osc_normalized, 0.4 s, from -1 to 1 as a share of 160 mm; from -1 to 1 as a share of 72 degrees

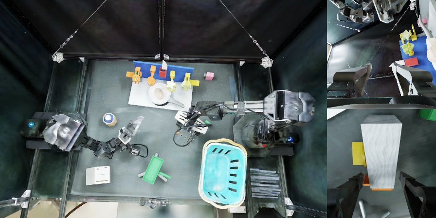R 12 -134 58, -22 13 -97, -48 -88 -1, 61. L 36 80 161, 58 -75 30, 49 3 -87, 40. Camera -192 -20 1043, 30 0 -95, 3 -100 1

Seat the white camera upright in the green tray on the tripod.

[0.000, 0.000, 0.000, 0.000, 0.000, 0.000, -0.99, 0.000, 0.000, 0.000, 0.000, 0.000, 0.000, -0.30]
